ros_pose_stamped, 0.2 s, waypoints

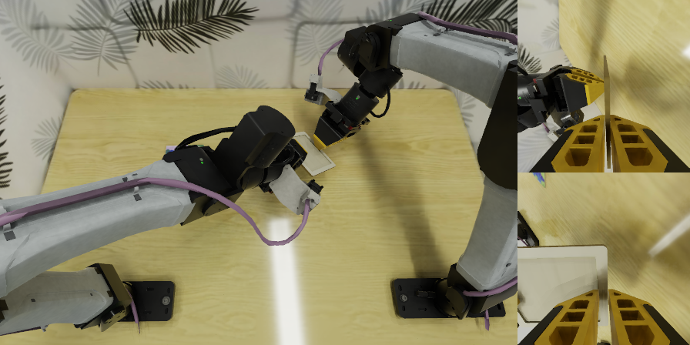R 297 -84 77, -39 51 -77, 46 -61 -64, 9. L 245 -21 129, 45 -61 -66, -39 53 -75, 4. Camera 9 53 633, 37 -1 -93, -1 -100 1
right_pose: {position: {x: 0.2968, y: -0.0841, z: 0.0774}, orientation: {x: -0.890, y: -0.302, z: 0.112, w: 0.323}}
right_gripper: {position: 0.0085}
left_pose: {position: {x: 0.2454, y: -0.0211, z: 0.1292}, orientation: {x: -0.284, y: 0.864, z: -0.393, w: 0.131}}
left_gripper: {position: 0.0035}

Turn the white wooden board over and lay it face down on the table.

right_pose: {position: {x: 0.2968, y: -0.0841, z: 0.0774}, orientation: {x: -0.890, y: -0.302, z: 0.112, w: 0.324}}
right_gripper: {position: 0.0074}
left_pose: {position: {x: 0.2453, y: -0.0209, z: 0.1293}, orientation: {x: -0.284, y: 0.865, z: -0.393, w: 0.131}}
left_gripper: {position: 0.0000}
